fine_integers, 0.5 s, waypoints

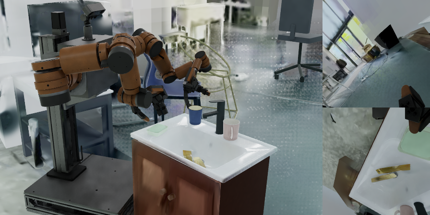R 294 -20 78, 31 -15 -94, -61 -79 -8, 94, tips -95 -64 157, -135 -162 151, -111 -183 149, -38 -91 42, -19 -109 35. L 439 510 47, 94 0 -35, 1 -100 2, 151, tips -94 46 167, -183 208 115, -160 232 111, -37 91 42, -19 109 35. Camera 942 -1677 778, -32 88 -34, 94 34 0
29410,-1987,7821,28846,-10149,5385,9433,-9525,-6376,15717,-13515,-16181,15078,-11142,-18306,14870,-3757,-9057,4226,-1870,-10890,3509,43859,51032,4735,25766,253,17798,15100,-9417,4609,16682,-18323,20773,11529,-15983,23194,11082,-3720,9077,4238,-1867,10935,3476

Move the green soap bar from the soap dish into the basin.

32469,-4727,3647,28798,-10260,5398,9366,-9497,-6381,15711,-13701,-16223,14598,-11207,-18378,14842,-3739,-9055,4281,-1858,-10892,3552,43859,51032,4735,25767,253,17798,15100,-9417,4609,16682,-18299,20756,11558,-15936,23156,11142,-3733,9087,4217,-1882,10944,3444
